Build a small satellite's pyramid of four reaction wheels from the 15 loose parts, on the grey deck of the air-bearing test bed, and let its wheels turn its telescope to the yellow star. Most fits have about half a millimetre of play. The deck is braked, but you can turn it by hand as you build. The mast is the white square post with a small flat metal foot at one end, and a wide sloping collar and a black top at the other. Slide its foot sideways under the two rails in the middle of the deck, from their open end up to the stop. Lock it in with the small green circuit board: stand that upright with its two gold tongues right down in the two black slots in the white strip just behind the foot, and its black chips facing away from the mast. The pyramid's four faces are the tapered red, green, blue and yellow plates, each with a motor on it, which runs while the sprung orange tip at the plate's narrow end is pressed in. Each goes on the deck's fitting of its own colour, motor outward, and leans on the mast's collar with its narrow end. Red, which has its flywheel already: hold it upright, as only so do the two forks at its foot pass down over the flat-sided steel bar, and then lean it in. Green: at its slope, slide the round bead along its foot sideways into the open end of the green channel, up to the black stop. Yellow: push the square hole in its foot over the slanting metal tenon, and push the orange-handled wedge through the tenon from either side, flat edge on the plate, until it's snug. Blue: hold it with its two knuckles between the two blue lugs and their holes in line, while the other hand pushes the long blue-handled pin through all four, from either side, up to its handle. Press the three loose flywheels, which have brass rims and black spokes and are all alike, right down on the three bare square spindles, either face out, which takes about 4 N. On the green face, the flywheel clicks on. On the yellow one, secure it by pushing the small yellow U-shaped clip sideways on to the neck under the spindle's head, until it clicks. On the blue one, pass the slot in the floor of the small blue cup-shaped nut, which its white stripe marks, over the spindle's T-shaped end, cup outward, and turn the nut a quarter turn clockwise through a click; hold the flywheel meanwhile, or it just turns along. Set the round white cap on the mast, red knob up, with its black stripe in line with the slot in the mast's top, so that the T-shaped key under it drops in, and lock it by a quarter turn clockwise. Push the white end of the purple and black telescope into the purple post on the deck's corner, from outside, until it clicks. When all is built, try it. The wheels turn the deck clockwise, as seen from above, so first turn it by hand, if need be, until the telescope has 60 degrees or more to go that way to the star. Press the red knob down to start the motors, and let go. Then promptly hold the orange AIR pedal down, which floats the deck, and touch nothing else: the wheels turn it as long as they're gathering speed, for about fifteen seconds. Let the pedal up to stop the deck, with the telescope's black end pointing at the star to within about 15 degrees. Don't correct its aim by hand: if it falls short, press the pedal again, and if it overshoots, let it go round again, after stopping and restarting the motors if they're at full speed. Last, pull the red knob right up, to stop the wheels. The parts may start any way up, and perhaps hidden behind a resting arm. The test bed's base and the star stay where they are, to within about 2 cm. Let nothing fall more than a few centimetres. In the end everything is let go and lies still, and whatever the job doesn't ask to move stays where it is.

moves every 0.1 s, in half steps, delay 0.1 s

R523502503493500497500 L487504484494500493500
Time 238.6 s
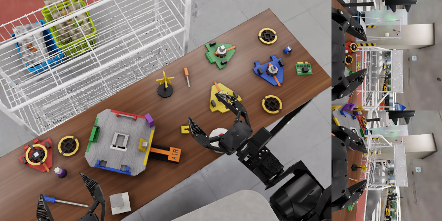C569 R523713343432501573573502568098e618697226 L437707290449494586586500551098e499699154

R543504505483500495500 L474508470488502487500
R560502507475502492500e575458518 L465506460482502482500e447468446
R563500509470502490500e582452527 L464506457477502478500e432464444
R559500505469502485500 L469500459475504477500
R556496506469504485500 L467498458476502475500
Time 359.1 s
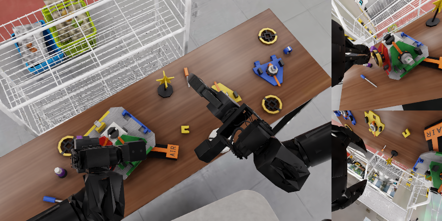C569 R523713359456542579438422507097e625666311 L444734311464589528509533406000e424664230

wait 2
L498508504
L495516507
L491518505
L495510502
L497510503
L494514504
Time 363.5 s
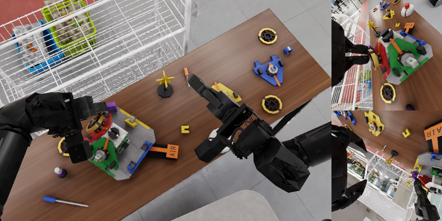C569 R523713359456542579438422507097e625666311 L458740345527588538408535484000e433647250

L516500504500514500500
L517500505498516499500
L517500505498514499500
L510500502500506500500
L504500500
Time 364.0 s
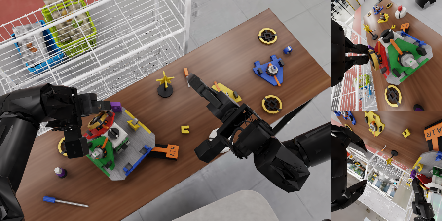C569 R523713359456542579438422507097e625666311 L461740346531589535406535495000e438645254

L504500500
L504500500
hold
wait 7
R519498495494502504500 L493488495
R537494489491504507500 L485478489
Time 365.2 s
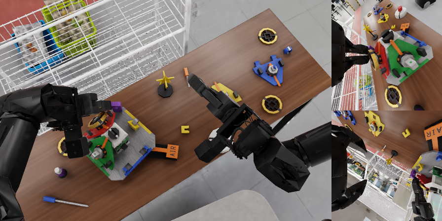C569 R524713359455542579439421508097e626665310 L461739346531588535407535495000e437645254

R554502496482510512500 L472460480500496500500
R558514506475516518500 L461448473500492500500
R557514515475518520500 L454450464499480497500
R550514516475518520500 L452458459498468495500
R543510517475518520500 L450472458497464492500
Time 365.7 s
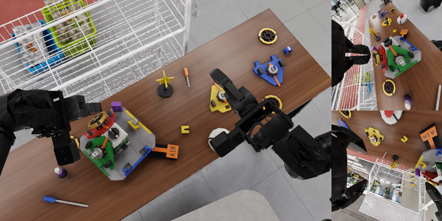C569 R537717360458552575452418531097e635656306 L455729339530588537409538484000e428641244

R538508518475520518500 L459478464499466491500
R537506522477522519500 L461484464499466491500
R534508523477520519500 L463488463497466490500
R537510526476522516500 L464490466497464490500
R538510529476524516500 L464492466497464490500
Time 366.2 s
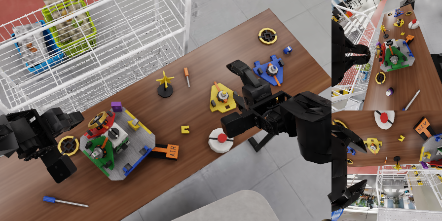C569 R547722363462564567474423558097e641644303 L445723330525586545423546456000e417642225

R532508528478526517500 L467492465500466489500
R535508530479526515500 L468492467500466489500
R532510526479526515500 L468494467498466488500
R536512528479528513500 L469494470501466487500
R533514524478528512500 L465494468501466487500
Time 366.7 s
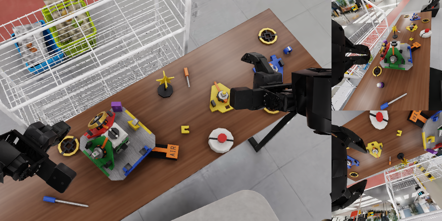C569 R556726368467573560500437578097e643638301 L437721323520583552447553434000e412644209

R533512524478528512500 L469496466499466487500
R532512526479528513500 L467496469502466486500
R533514524479530513500 L468496467502466486500
R534516523478530511500 L466496467502466486500
R531514524479530509500 L469494470503466486500
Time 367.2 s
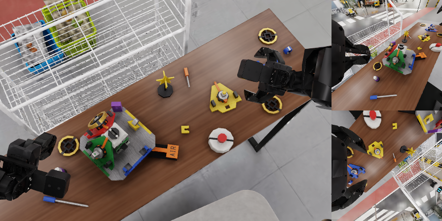C569 R564731372472582551528456585097e643638301 L429719315514580558478560423000e411645194

R530516523479530509500 L467494469504466484500
R531516524481532509500 L469494466503468482500
R533518524481532509500 L462494465502468484500
R531520524480532507500 L461494464504468484500
R531520524480532507500 L461492463505468483500
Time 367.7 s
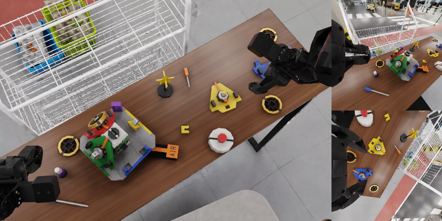C569 R572736376478589541555476580097e641640304 L421717307508576564511563423000e413645182

R531520524482534508500 L458492461505468483500
R538522524481534505500 L454492459505468483500
R536524523481534503500 L452492454505470483500
R536526528483534504500 L453494457506474485500
R539528527483534504500 L456494460505478489500
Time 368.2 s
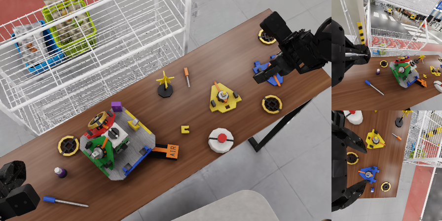C569 R581741381485594530578493563097e636645308 L411714297503572570543562434000e416643170

R538528524485532500500 L474498474500490494500
R530524521489524500500 L489500491
R521520517490518503500 L492502499
R517516511493514501500 L492502499
R508516507496510500500 L494502498
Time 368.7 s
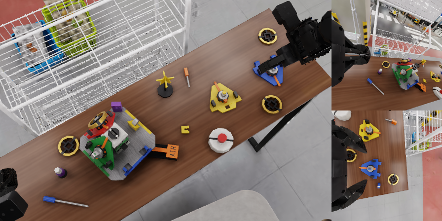C569 R590747386490597523590499544097e631650312 L408714293501571571549561438000e418642165

R507516505496506500500 L494502498
R505516504 L494502498
R507514505498504499500 L494500498
R505514504498504499500
R505514504497504501500
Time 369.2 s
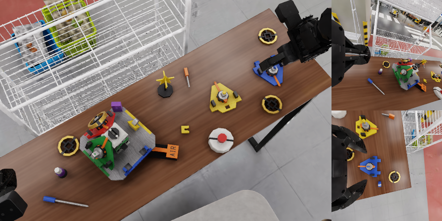C569 R592750388491597521592500539097e628652314 L407714293501571570549561438000e418642165

R501512503
R500506500
R496504498
hold
hold
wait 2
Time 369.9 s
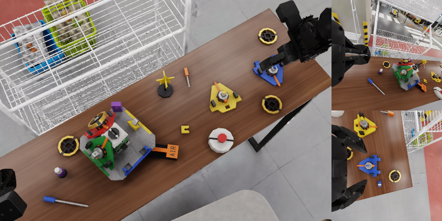C569 R593752389491598520593501538097e627653314 L407714293501571570549561438000e418642165

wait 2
R498520506
R493540512503502499500
R493544508
R498540504
R500530504
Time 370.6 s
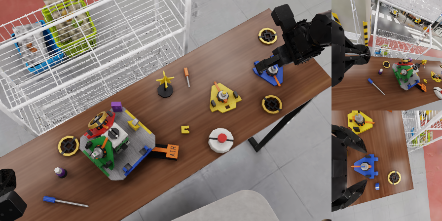C569 R591759391491597521593500537097e624656315 L407714293501571570549561438000e418642165

R497526501
R500514500500500500476
R501506498500500500476
R503502499500500500479
R503502497500500500485
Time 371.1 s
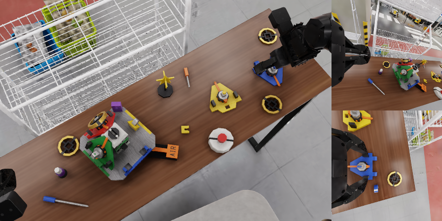C569 R591762392491597522593501537090e622658316 L407714293501571570549561438000e418642165

R503502499500500500485
R503502497500500500485
R503484497
R503466497
R500452506
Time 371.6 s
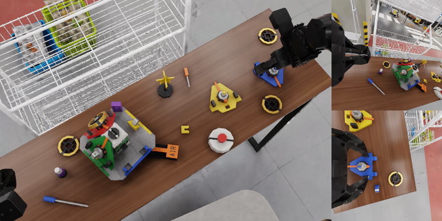C569 R591761390491597521593501537090e623657316 L407714293501571570549561438000e418642165

R496450509
R497468507
R500484506
R498494504
R498496504
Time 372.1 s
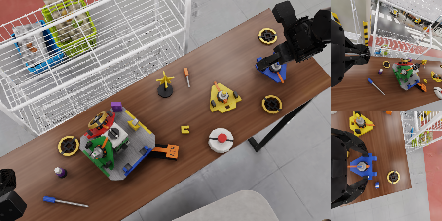C569 R591755391491597521593501537090e625654316 L407714293501571570549561438000e418642165

R498496504
R498496504
R498496504
R501496503
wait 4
R493478497501494498490 L501496483497502501500
R488456493503486499490 L501492466494506500500
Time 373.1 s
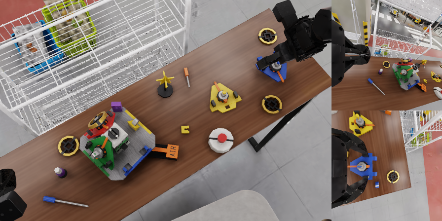C569 R591753391491597521592500538090e625654315 L407714292501571570549560437000e418642165

R474446485505476498490 L503512471486514498500
R465448475506468496490 L503534482479522498500
R470468479504478500490 L499528493487514499500
R467482476505478498490 L496528494486514498536
R458486465507468494490 L504540491477524497536
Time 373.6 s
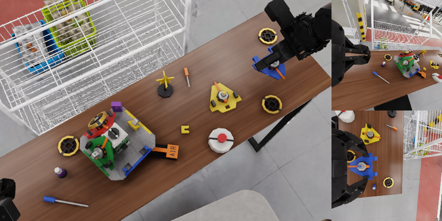C569 R584742387488596524583496555090e630649313 L407718286511580559541551424003e417642167

R445490456507460494490 L500544496474528496530
R448490457509462495490 L498544495474526496513
R452492459509462495490 L497542497476526495500
R453494461509462495490 L498542495477528493500
R454496464509462495490 L498542495477526493500
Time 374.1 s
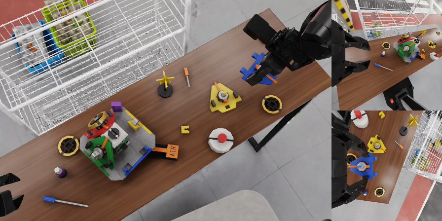C569 R572739378485595527561487579090e632647312 L409729284527590535520530407036e413646183

R454496464509464495490 L497542497477526493500
R457496463509464493490 L500544496476528490500
R459496464511462494490 L498548495477526488500
R461498464511462494490 L499552493479524489500
R461498464509464493490 L501554492479524489500
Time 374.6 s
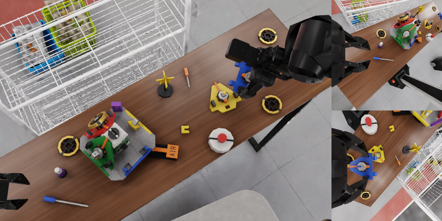C569 R561738371480593531530476592090e633646311 L410739283541591507496510401036e413653207

R460498466509464493490 L503552493484518491500
R460498466512464492490 L502552494492508494500
R459500464512464492490 L500530496
R459500464510464491490 L501512498
R459500464510464491490
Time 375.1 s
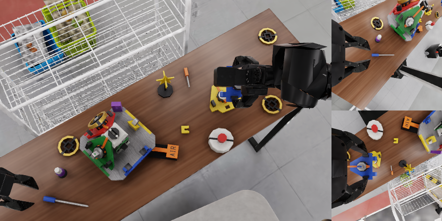C569 R551736364476591534498464593090e633647311 L412749281546589493484500401036e423664229

R459500464512464492490 Le505502509
R461502464512464492490 L503502503e506502511
R462502465512464492490 Le507504509
R477502478506480496490
R481504479504482495490
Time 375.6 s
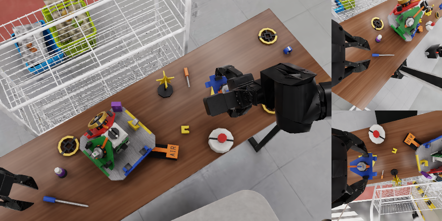C569 R542736357472589537468455584090e631648312 L411749282546589493484501401036e423664229

R477500482509478493490
R476502475507478494490
R485502483503488497490
R489502489503492497490
R487502490504490495490
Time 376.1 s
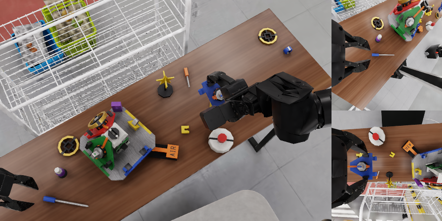C569 R537735353470588538455452575090e630649313 L412749281546588493484500401036e423664229

R486502488504488495490
R487502488505488498490
R486502486503488497490
R490502487503488497490
R492500493503492499490
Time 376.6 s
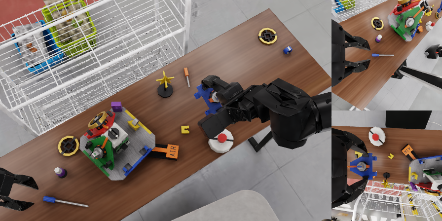C569 R534735351469587539446450568090e629650314 L412749281546589493484501401036e423664229

R500504496
hold
hold
R487500490507486494490
R472498480515472491490
R461500464515466489490
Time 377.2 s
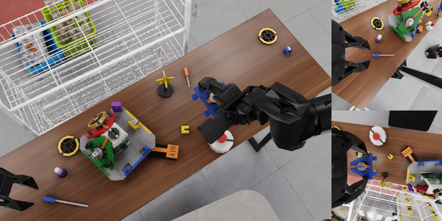C569 R532734350468586540439449561090e628650315 L412749282546589493484501401036e423664229

R464502466513468488490
R462502467513468488490
R463500470515468489490
R463500470517466490490
R464502472518468488490
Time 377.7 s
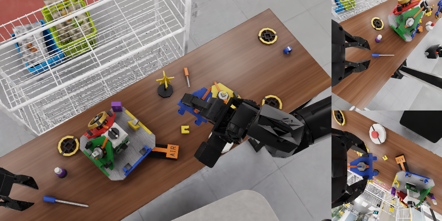C569 R522734342464583542420449532090e622651318 L412749282546589493484501401036e423664229

R465502470516470487490
R461500469516468487490
R462498471518468488490
R461498473518468488490
R460500471519470486490
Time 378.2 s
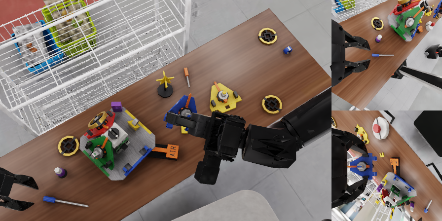C569 R512733335460580545410456499090e614652323 L412749282546589493484501401036e423664229

R458498472521470487490
R457500467521468487490
R458498470521470487490
R455498468519470486490
R453496468521470487490
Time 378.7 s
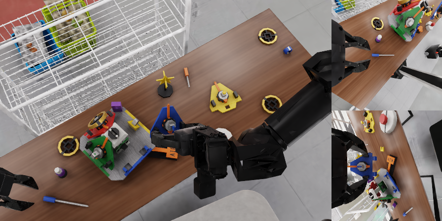C569 R502732327457577547411470467090e601651327 L412749282546589493484501401036e423664229

R451494467522470488490
R449498462521470487490
R444496462521472487490
R442494461523472486490
R462496476514482493490
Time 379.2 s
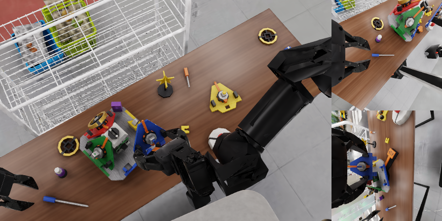C569 R489732317453573550420490441090e584649330 L412749282546589493484501401036e423664229

R467498480509488495490
R466500482512486492490
R460498477511484494490
R469500485509490495490
R481506494506494496490
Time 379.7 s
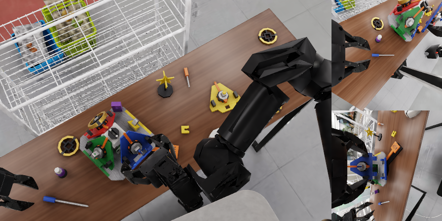C569 R480731311451572550429501430090e571648329 L412749282546589493484501401036e423664229

R487512501505496498490
R490516503
R492516499503496499490
R492516499
R493516501 Le503498510
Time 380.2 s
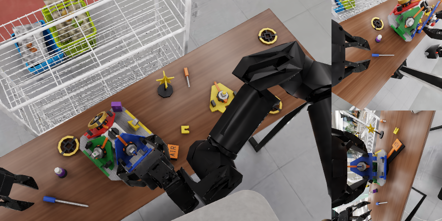C569 R477734312451570551431505428090e567649328 L412749282546589493484501401036e423664229

R493516501501498498490 Le503496510
R496510500 L494502493
R499504497
R499502497
R499502497
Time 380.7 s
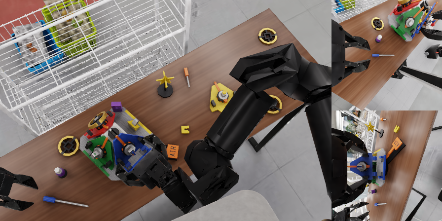C569 R476736312451570551432506427090e566650328 L411749281546589493484500401036e423663230

hold
hold
hold
hold
hold
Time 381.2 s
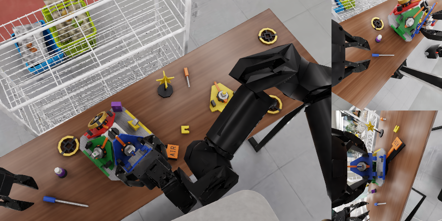C569 R476736312451570551432506427090e566650328 L412749282546589493484501401036e423663230

L512516498
L523532496498502499500
L525536491
L522534494e500508494
L512526492e497504490
